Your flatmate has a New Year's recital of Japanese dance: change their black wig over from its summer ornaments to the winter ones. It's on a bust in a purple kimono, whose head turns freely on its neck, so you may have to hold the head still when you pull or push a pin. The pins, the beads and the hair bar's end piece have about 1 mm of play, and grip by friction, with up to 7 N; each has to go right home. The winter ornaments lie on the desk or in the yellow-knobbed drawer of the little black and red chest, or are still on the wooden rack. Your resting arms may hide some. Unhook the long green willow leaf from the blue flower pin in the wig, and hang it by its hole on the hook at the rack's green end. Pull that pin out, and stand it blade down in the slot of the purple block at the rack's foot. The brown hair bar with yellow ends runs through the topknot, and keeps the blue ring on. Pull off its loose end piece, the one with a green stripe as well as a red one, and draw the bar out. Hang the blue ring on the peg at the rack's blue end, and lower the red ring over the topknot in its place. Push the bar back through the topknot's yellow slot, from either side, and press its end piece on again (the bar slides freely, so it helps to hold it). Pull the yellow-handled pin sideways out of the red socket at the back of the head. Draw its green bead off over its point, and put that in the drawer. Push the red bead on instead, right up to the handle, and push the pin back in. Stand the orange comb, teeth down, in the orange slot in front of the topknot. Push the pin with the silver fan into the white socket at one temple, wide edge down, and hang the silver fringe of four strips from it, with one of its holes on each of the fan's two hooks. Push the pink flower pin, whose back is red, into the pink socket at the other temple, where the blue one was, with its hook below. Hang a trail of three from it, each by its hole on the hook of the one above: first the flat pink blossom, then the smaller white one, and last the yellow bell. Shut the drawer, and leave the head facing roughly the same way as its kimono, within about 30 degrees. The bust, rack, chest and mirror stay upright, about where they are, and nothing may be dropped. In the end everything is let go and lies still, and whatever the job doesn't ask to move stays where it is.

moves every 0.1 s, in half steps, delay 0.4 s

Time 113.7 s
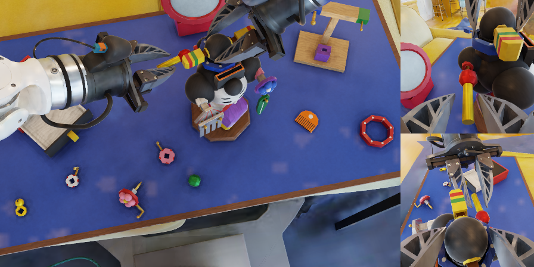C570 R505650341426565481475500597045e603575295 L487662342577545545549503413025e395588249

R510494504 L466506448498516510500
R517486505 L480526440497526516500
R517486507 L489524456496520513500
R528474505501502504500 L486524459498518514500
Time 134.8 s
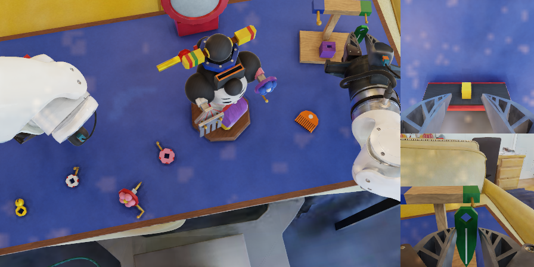C570 R577680368507529596600500492021e623608264 L423693331464588530436500423033e412570272

R504496503
R504498503
R504498503
R504498503
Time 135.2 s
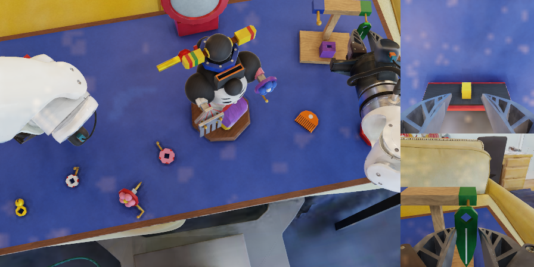C570 R579680369503529596600501496021e624606264 L423693331464588530436500423033e412570272

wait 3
R503498507
R504498515
R501498516
R499500516
R498500510
R498500510
R498502512
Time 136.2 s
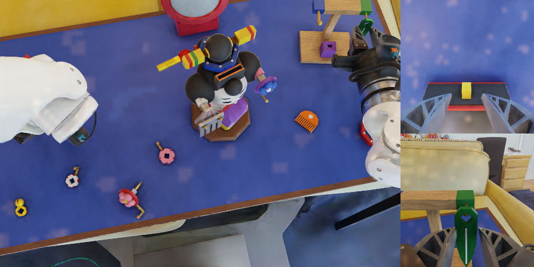C570 R580680371504529596600501496021e624606264 L423693331464588530436500423033e412570272

R499506508
R497510504
R496508499
R496506497
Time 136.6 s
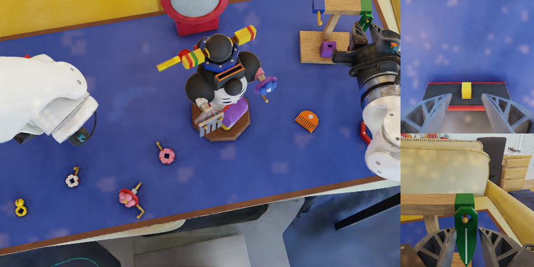C570 R580680374504529596600501496021e623607265 L423693331464588530436500423033e412570272

R498504498
R499504496
R499504496
R499504496
